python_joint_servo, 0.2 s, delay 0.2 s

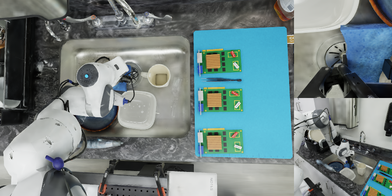R joints 22 43 -13 -116 18 166 5, 612 71 -119, 15 -4 -99, 18 98 -2, 58. Camera 444 -185 865, 8 13 -99, 2 -99 -13
arm.servo_j([0.386, 0.746, -0.222, -2.025, 0.314, 2.895, 0.093])
arm.gripper.move(0.058)

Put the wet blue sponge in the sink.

arm.servo_j([0.369, 0.781, -0.211, -1.976, 0.330, 2.902, 0.088])
arm.gripper.move(0.019)
